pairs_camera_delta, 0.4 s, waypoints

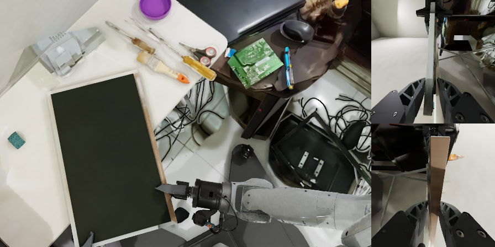R -67 160 932, -99 -13 4, 0 -27 -96, 20. L -233 283 898, 26 -93 26, 1 27 96, 20. Camera 1068, 0 -27 -96

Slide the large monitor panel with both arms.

R: position x=-17 y=-60 z=+17 rotation rx=+0.0 ry=-6.0 rz=-21.6 grip=+14 | L: position x=+85 y=-17 z=+5 rotation rx=-0.1 ry=-7.1 rz=-24.0 grip=+15
